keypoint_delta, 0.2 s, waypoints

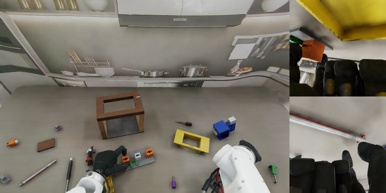R 400 659 349, -15 83 54, -99 -12 -8, 19, tips -17 -134 176, -17 -166 176, -15 -132 119, 0 -126 108, 13 -127 98. L -75 668 315, 79 57 22, -30 5 95, 36, tips -16 133 190, -14 178 186, -9 142 118, 2 139 106, 16 129 87. Camera 694, 1 69 72, 100 -1 0

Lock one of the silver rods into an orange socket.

R500500500500500500500500500t499501500 L501500499507498478493501522t507507497i505493496
